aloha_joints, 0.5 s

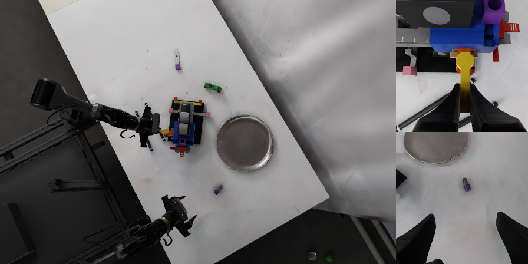R joints 4 48 -34 0 40 0, 233 -283 203, 67 3 -74, 6 -100 1, 77. L joints -44 87 -48 8 25 -17, 267 55 122, 42 -29 -86, -56 -83 0, 10. Camera 310 -223 1442, 8 14 -99, 88 -48 0
[-0.763, 1.524, -0.841, 0.141, 0.441, -0.302, 0.10, 0.064, 0.839, -0.587, 0.000, 0.706, -0.006, 0.77]

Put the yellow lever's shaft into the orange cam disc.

[-0.763, 1.529, -0.835, 0.145, 0.433, -0.310, 0.00, 0.060, 0.847, -0.577, 0.004, 0.721, -0.010, 0.78]
